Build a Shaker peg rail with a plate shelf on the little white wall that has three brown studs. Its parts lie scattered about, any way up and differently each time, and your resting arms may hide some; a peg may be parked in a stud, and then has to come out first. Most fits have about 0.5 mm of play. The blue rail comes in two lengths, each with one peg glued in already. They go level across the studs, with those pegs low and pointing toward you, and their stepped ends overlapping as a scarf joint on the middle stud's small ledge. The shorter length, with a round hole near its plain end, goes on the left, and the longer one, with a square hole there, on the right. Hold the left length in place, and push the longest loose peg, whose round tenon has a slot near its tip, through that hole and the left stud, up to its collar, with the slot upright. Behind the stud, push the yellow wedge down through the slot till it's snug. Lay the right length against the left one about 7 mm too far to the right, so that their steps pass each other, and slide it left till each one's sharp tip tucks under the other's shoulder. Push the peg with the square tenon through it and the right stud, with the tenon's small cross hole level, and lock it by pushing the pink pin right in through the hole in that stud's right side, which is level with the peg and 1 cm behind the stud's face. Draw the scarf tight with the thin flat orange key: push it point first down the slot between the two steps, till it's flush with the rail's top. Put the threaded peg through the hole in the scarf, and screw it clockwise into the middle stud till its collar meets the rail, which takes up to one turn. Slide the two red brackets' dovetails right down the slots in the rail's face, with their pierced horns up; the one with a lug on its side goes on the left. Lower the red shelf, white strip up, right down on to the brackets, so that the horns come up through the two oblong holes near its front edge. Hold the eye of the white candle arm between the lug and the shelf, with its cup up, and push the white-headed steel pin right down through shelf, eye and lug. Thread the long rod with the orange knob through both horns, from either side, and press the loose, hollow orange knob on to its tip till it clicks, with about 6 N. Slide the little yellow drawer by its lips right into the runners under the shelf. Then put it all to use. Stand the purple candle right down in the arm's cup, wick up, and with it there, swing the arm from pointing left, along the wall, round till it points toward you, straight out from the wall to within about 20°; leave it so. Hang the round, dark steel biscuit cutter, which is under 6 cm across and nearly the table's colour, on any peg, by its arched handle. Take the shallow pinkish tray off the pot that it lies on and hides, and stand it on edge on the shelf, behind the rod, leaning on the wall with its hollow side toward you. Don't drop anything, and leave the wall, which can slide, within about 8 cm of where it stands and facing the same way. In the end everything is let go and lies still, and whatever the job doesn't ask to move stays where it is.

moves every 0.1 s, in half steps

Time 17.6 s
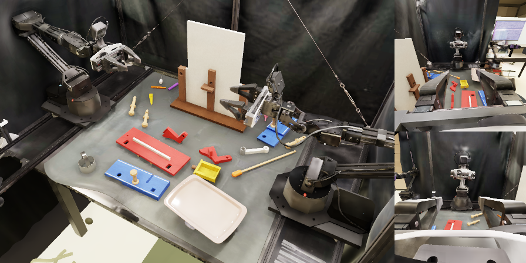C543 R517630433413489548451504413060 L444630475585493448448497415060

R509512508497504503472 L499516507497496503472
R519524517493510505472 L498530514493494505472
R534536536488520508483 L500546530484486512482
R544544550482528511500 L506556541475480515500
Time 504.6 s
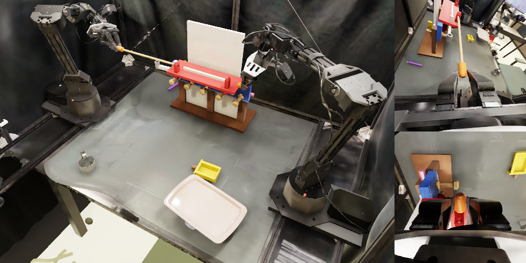C543 R538653471479597512546499589018 L418650539566545440452464420017

L504500496
L507500495
L507500495
L505500494
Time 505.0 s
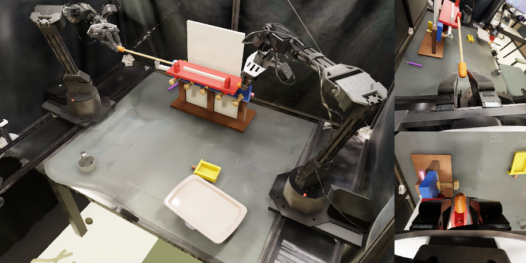C543 R538653471479597512546499589018 L419650539567545441452464420017

L505500494
L505500494
L507500495
L508502494
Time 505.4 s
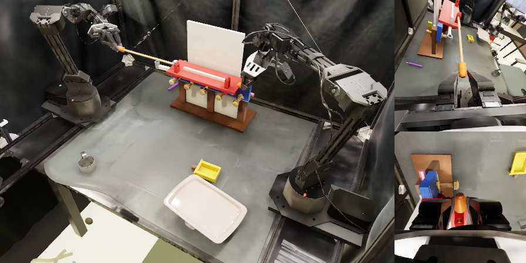C543 R538653471479597512546499589018 L419650539567545441452464420017

L510502492
L510500492
L512500492
L514500491
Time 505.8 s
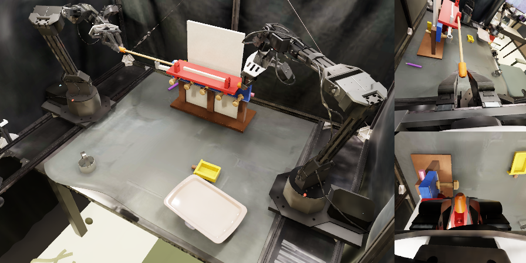C543 R538653471479597512546499589018 L420651538566545440452464420017

L512500492
L514500491
L515500492
L512500492
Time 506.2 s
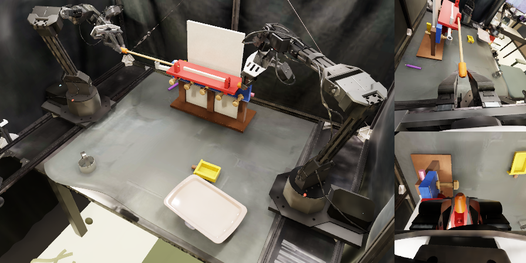C543 R538653471479597512546499589018 L422651537566545440452464420017

L511500494
L511500494
L508500494
L504500496
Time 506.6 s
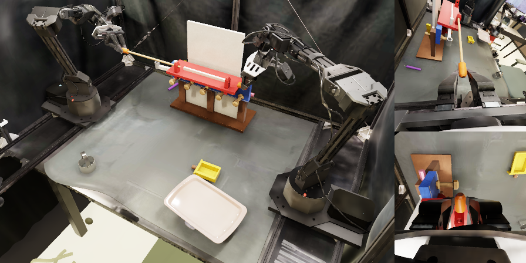C543 R538653471479597512546499589018 L424651536566545440452464420017

hold
hold
L507500495
L511500494
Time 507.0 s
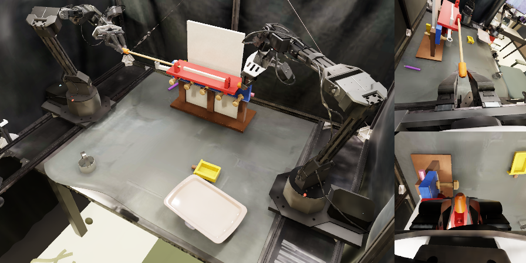C543 R538653471479597512546499589018 L424651536566545440452464420017

L512500492
L512500492
L512498492
L514498494501502501490
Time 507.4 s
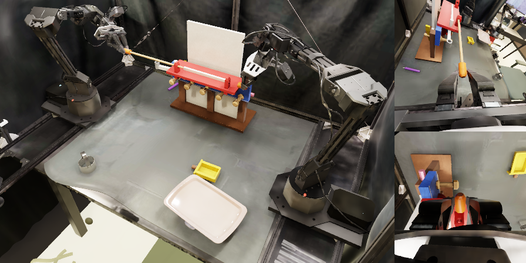C543 R538653471479597512546499589018 L427650534566545440452464420017

L515500492
L515500492
L515500492
L514500491
